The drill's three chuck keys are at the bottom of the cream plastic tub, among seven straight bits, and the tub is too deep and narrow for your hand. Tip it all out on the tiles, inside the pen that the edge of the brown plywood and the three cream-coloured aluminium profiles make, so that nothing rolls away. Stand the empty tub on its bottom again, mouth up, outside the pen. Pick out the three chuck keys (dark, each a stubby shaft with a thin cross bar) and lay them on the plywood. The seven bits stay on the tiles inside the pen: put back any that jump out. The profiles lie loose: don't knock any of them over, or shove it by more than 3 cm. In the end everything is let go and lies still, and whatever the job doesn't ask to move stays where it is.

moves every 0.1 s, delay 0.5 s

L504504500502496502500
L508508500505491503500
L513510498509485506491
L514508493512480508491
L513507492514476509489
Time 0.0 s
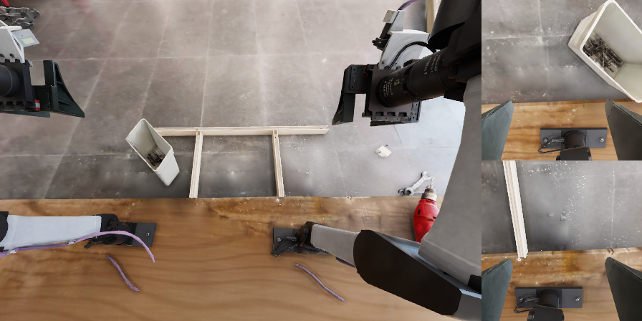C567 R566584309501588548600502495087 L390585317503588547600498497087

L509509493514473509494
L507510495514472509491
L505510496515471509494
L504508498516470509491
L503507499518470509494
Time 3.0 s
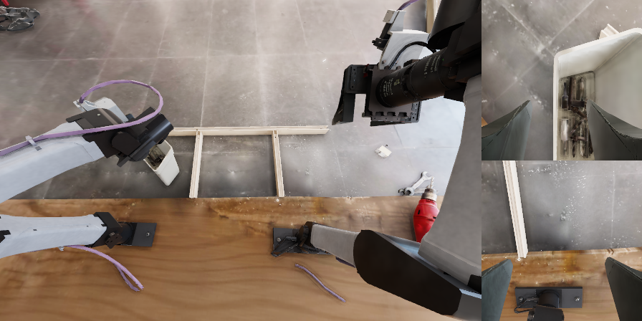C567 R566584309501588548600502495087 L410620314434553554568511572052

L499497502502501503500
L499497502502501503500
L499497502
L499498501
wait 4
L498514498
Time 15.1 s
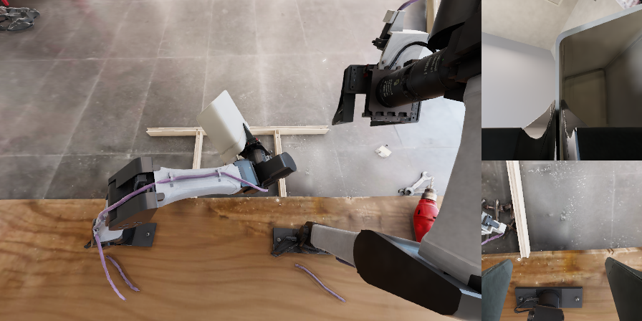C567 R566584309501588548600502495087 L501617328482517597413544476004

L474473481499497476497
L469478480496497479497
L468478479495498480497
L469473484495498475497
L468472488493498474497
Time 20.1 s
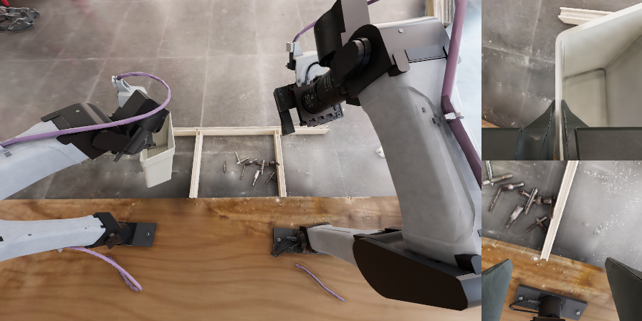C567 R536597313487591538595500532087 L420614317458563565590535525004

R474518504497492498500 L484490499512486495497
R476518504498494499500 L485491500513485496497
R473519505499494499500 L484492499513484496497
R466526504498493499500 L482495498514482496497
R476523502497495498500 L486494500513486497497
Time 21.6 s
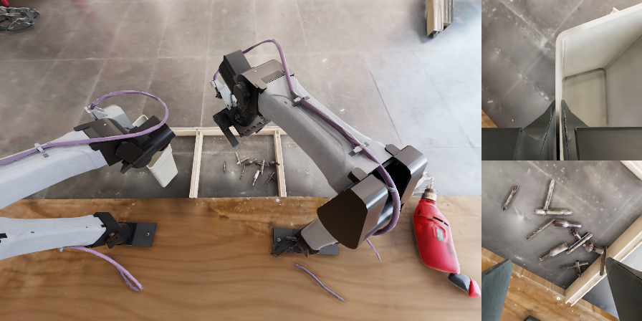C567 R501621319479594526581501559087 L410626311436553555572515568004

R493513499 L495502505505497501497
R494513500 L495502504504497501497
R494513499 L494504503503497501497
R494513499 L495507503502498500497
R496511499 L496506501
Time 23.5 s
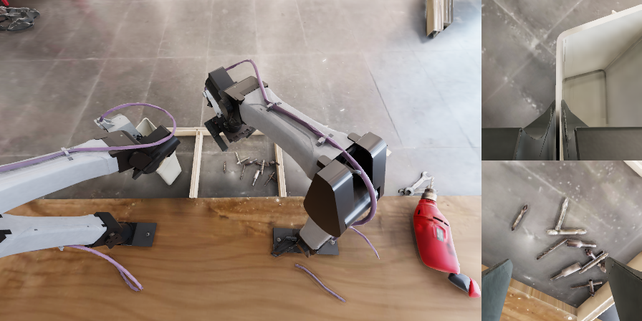C567 R493630320481595526581501558087 L409633313434549558570511570004

R520507492498482497480 L498493499498498499530
R524504492499477498485 L500481499497498498505
R525500493500475499478 L504467502499498497500
R523495494501475501485 L509455508503498494500
R517491495502477502492 L510456509504498494500
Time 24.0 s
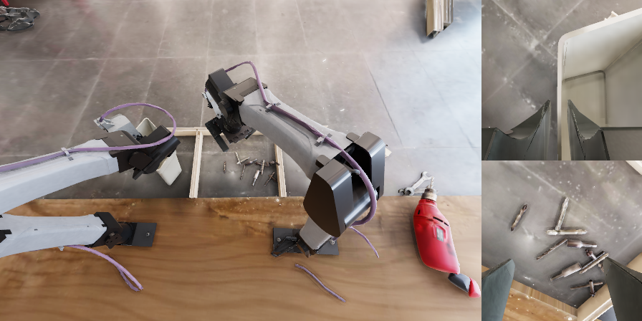C567 R495633318482595524580500560078 L408633313434547558570511571041

R516493495501478502485 L510455508504499494500
R517495494500478502485 L509453507504499494500
R517496493500479502492 L509457507504499494500
R518503492500477501489 L508471506503499495500
R517508492500475501489 L506486504502500496500
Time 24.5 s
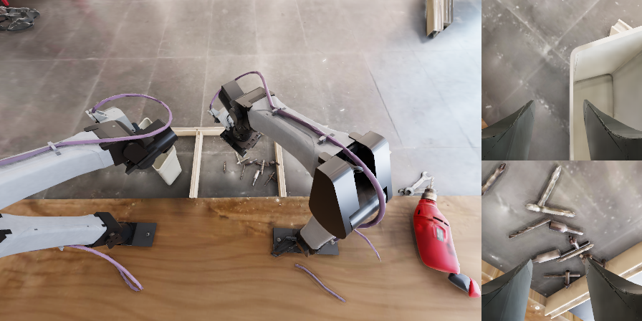C567 R505638314484598514563499578049 L408622312432548555568516571045

R512505495500480502493 L505494503501500496500
R505506500501485503500 L504494502501500497500
R500507502502489504500 L503494501
R500510500501491504500 L503494501500500497500
R500510499500493503500 L504494501501500497500
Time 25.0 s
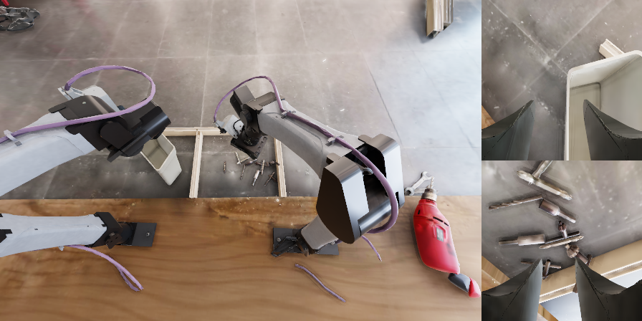C567 R512643311485599506543501590025 L409610314432548555568513572045

R500509500500494503500 L504494501501500497500
R500508500499495503500 L504494502501500497500
R500508499498496502500 L504494502501500497500
R500508499498496502500 L504494502501500497500
R500509499499497503500 L504494502501500497500
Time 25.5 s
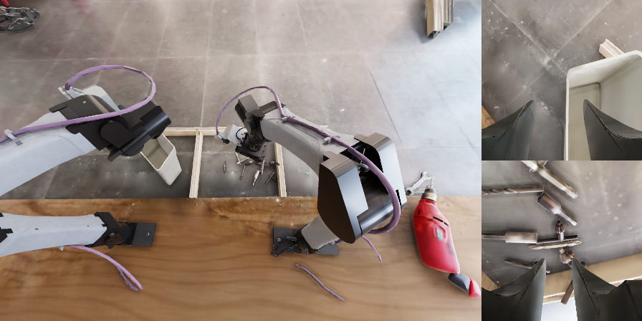C567 R514648310484599505532500595024 L409610314432548555568513572045

R500508499499497503500 L504494502501500497500
R500505498498497502500 L504494502501500497500
R500502499498497502500 L503494501501500497500
R499500500499498503500 L503495501501500497500
R499499500499498503500 L502497501
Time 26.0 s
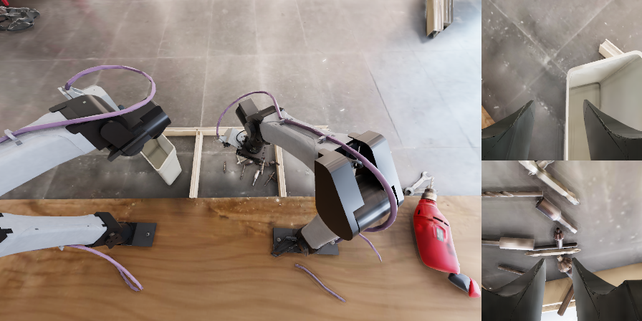C567 R514652311484598505528500596024 L409610314432548555568513572045

R499499500499498503500 L502497500
R499499500499498503500 L502497500
R499499500499498503500 L502497500
R499499500499499503500 L502497501
R499499500499499503500 L502497501
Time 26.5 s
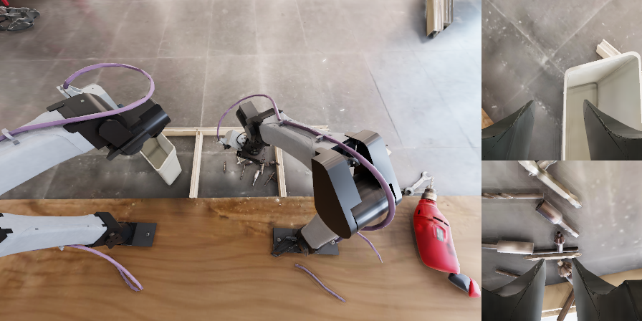C567 R515653310484599505527500596024 L410609314433549555568512572045

L502497501
L501497500
L501497500
L501497500
L501497500
L501497500
L501498500
L501498500
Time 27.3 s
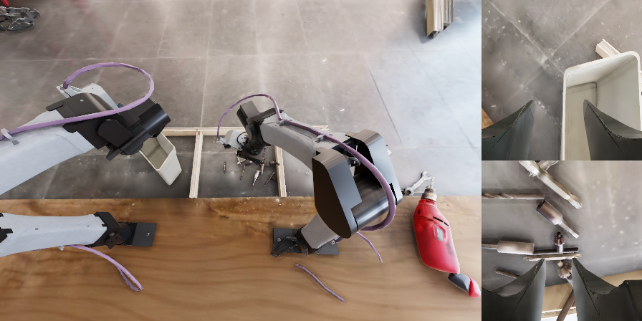C567 R515653310482598504526501596024 L410609314433549555568511572045

L501498500
L500498500
L501498500
L500498500
L500498500
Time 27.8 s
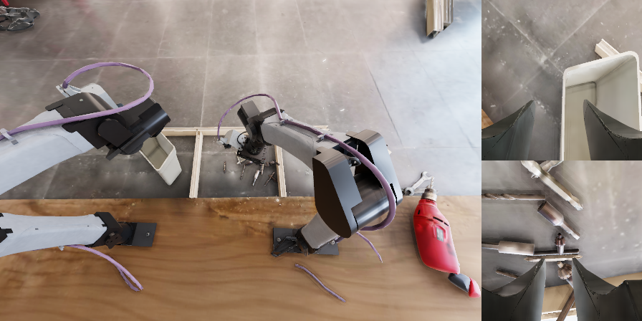C567 R514653310481598503526502597024 L411609315433550556568511572045

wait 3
R501503500500499500500
R502507500500497500500
R502517500
R501525500
R501526498
R501524495497499499500
R501515497498500499476
R500508498498500499476
R500505499499500499489
R500506499499500499489
R500506498498500499489
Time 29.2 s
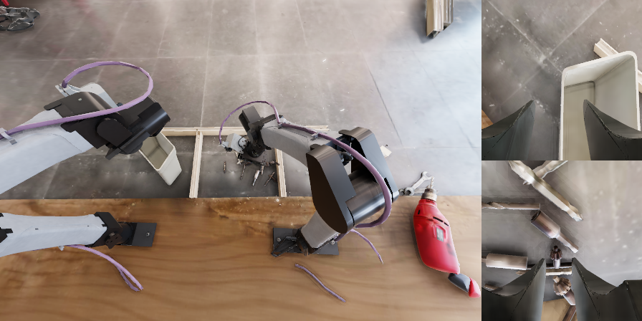C567 R515660311480598505524500597024 L411609315433550556568510572045

R500498498
R500490499
R499475500
R496462506
R489444509505498503490
R485433508507496504490
R476446498508495504490
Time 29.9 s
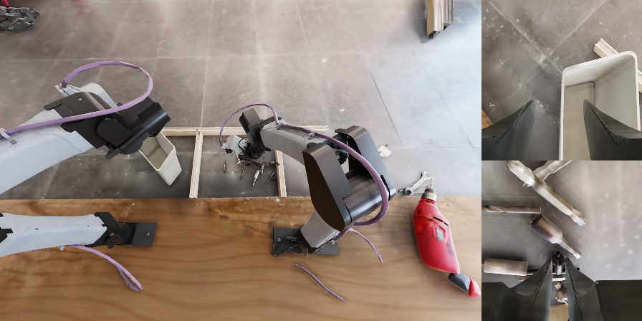C567 R516661309482598502524502597012 L411609315433550556568510572045

R467465488507494504490
R466479477504494502490
R468486473502497501490
R470489471502499501490
R471492469502500500490
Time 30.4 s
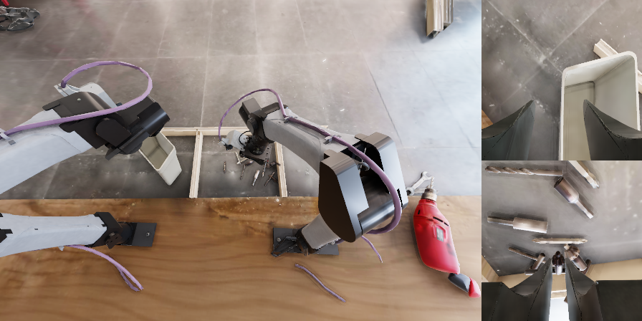C567 R516647307483599499523505597012 L411609315434550556568510572045

R474495467501500499490
R473496467501501499490
R474496469502501500490
R473496469502501500490
R473496469503501500490
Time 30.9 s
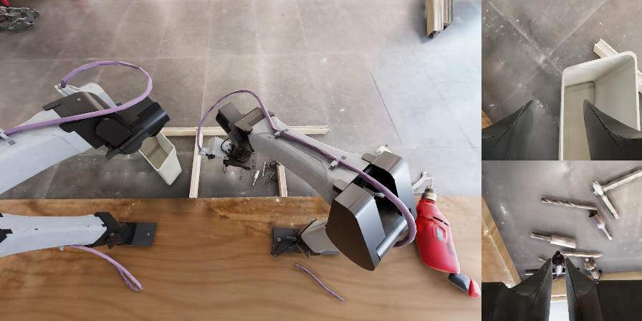C567 R501640295480598500511503599012 L411609315434550556568510572045

R472496470503501500490
R471496470503501500490
R470496471502501501490
R467495473502502501490
R464495474503501501490
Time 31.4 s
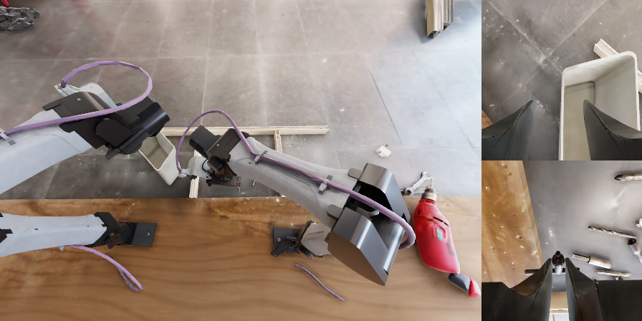C567 R490640281481598498505503600012 L411609315434550556568510572045

R463495473503501501490
R464496473503501501490
R467506476503500501490
R470515478503500501490
R474519482502499501490
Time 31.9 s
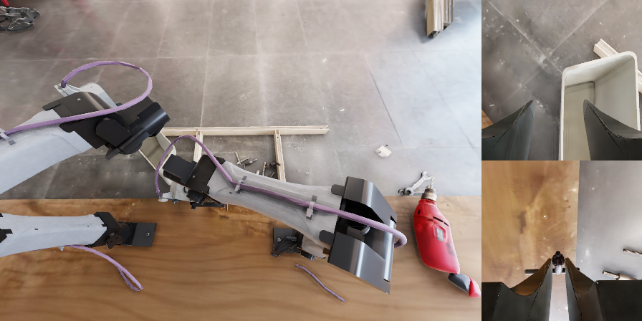C567 R480640267482598496500504600012 L411609315434550556568510572045

R482521489
R489520496
R496520499
R502521498502501497490
R502519498502501497490
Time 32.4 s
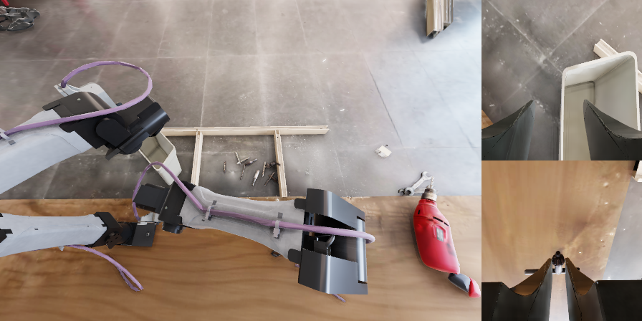C567 R470644257482598496495503600012 L411609315434550556568510572045

R501516499502501497490
R500515499
R500515499
R501515498
R502514498
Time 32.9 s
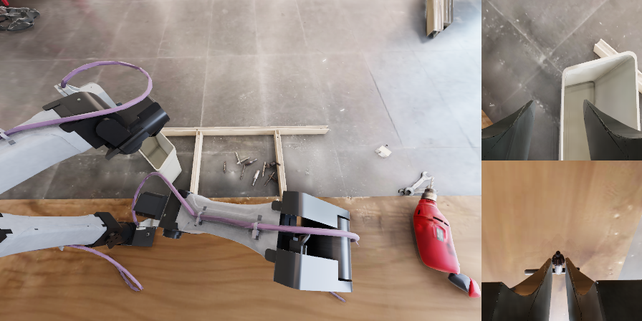C567 R466651255479598496494502600012 L411609315434550556568510572045

R501511498
R501508498
R500507499
R500506499
R500506499
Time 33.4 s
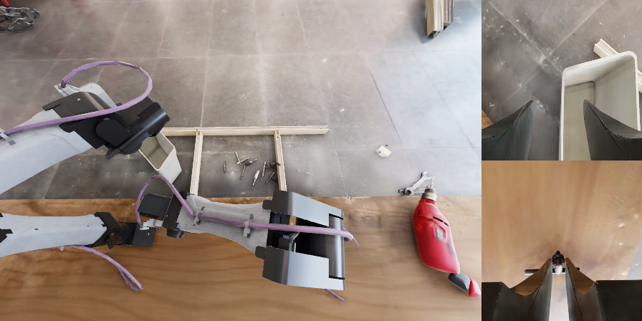C567 R466654255480598496494502600012 L411609315434550556568510572045

R500506499
R500506499
R500506499
R500506499
R500506499
R500505499
R500505499
R500504499
R500504499
R500501499500500499529
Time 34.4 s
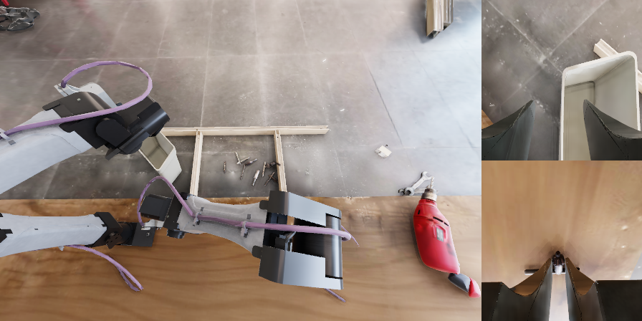C567 R466656255480598498494501600012 L411609315434550556568510572045

R500498499500500499529
R500483499500500500522
R499467499
R496447503500498503500
R490429507501496507500
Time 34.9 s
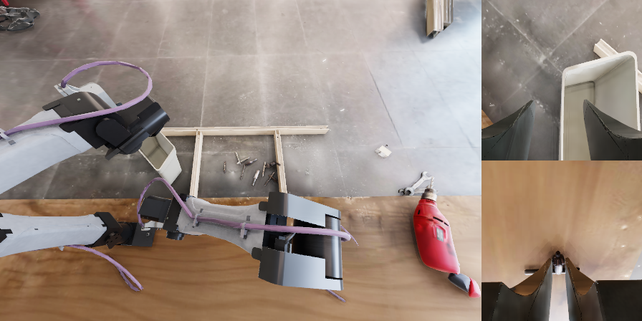C567 R466656255481598498495501600017 L411609315434550556568510572045

R498436517501495510500
R507451526502494511500
R519467530501493507500
R525479530500492505500
R530487528499491503500
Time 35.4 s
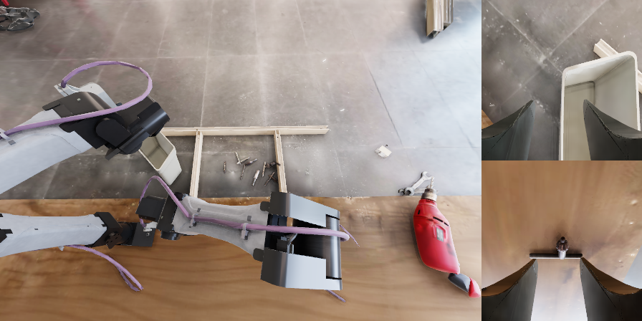C567 R470650254490599497495503600039 L411609315434550556568510572045

R533490527499491503500
R533491527499491503500
R533490526499491504500
R532490526499490504500
R531491526499490504495
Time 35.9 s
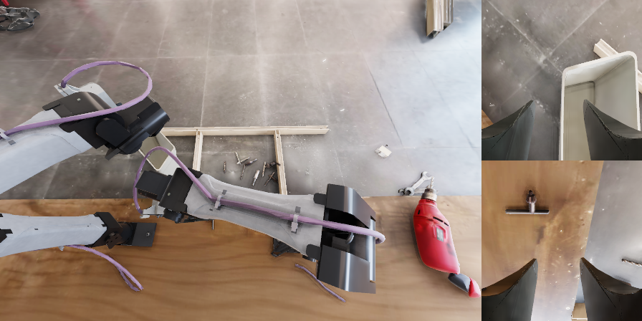C567 R477637266484599498491500600039 L411609315434550556568510572045

R531492526500490504495
R531492525500490504500
R531492525500490504500
R531492526500489504500
R530492526500489504500
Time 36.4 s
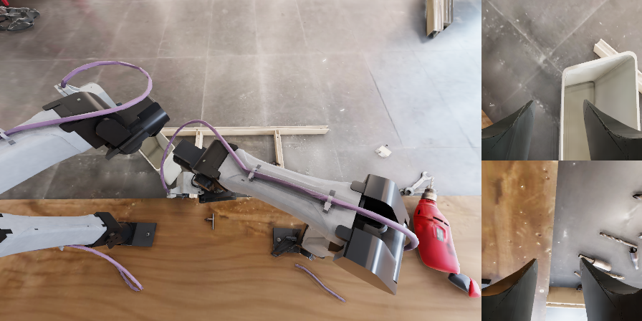C567 R490636278484599497488501599039 L411609315434550556568510572045

R530492526500489504500
R529492526501489504500
R527492528501490505500
R526494530501489505495
R524496531501489505495
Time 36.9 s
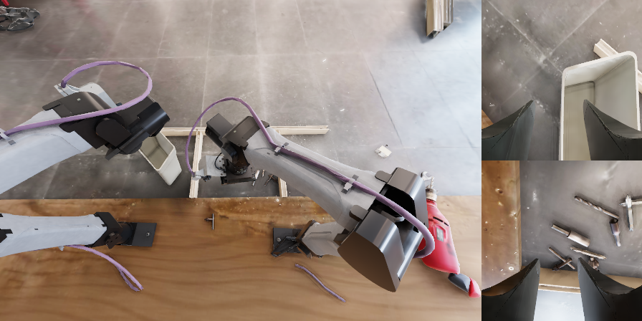C567 R506636291485599495483502598035 L411609315434550556568510572045

R521496530502489505500
R513495523502490505500
R504501515502491505500
R499507510502493504500
R498511507501494504500
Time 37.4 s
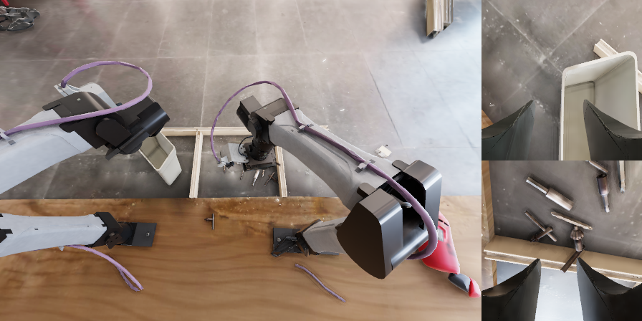C567 R520637301485599492477504597031 L411609315434550556568510572045

R500513502499496503500
R501513499498497503500
R500510499499497503500
R500509499499497503500
R500508499499497503500
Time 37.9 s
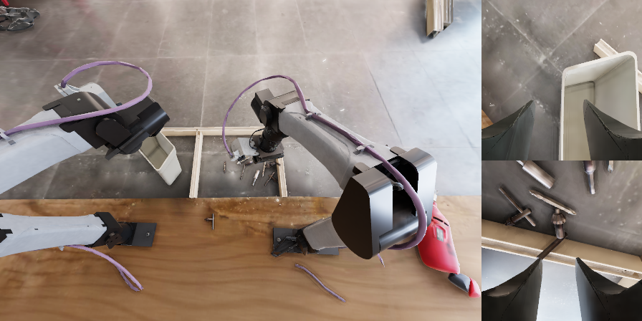C567 R524640308484598494470501595031 L411609315434550556568510572045

R501509499498498502500
R501508499498498502500
R500505499499498503500
R500502499499499503500
R499500499499499503500
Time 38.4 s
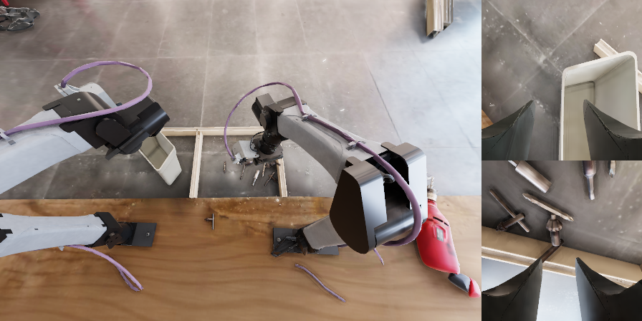C567 R525644308484598493467501594031 L411609315434550556568510572045

R499500499499499503500
R499500499499499503500
R501505497499498503500
R503509494499497503500
R503523494499497503500
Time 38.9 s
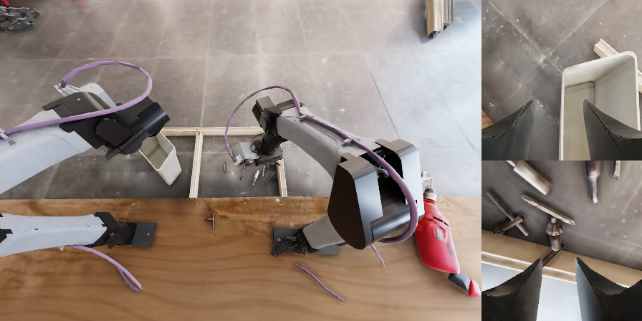C567 R525646308484598492467502594031 L411609315434550556568510572045

R501532496499497503500
R500539496498498502500
R500529495497498502500
R500518495498499502500
R499510498499499503500
R499506498499499503469
R499504497498499502469
